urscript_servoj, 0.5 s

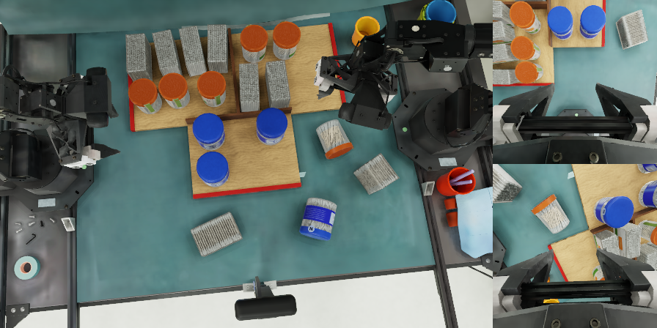R joints -14 -23 36 6 66 -91, 48 -199 183, -4 22 -98, 26 94 20, 66. L joints 0 -43 38 0 72 0, 1 247 247, -1 -40 -92, -100 0 1, 66. Camera -236 12 930, 21 -1 -98, -10 -99 -1
servoj([-0.2401, -0.4045, 0.6210, 0.0991, 1.1565, -1.5814]) # right
rq_move(4) # right
servoj([0.0081, -0.7543, 0.6596, -0.0056, 1.2509, 0.0033]) # left
rq_move(3) # left

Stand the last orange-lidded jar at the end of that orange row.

servoj([0.3252, -0.0923, 0.5936, -0.2742, 1.2851, -1.4503]) # right
rq_move(0) # right
rq_move(0) # left
